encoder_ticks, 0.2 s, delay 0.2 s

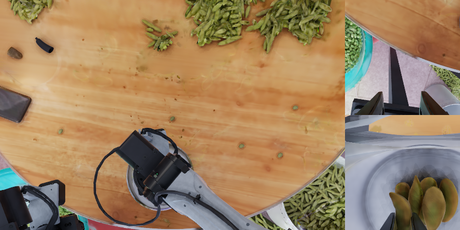R joints 50 117 82 -42 -4 38, 263 118 40, 9 21 -97, 24 -95 -19, 13. L joints 26 56 52 -79 7 10, 145 268 154, 16 -6 -99, 27 -96 10, 32. Camera 192 28 836, 26 6 -96, 2 -100 -6
2622,3378,2975,1573,2006,2479,13,2348,2687,2637,1154,2132,2164,32

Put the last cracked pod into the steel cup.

2622,3378,2976,1573,2006,2479,32,2348,2687,2637,1154,2132,2164,32
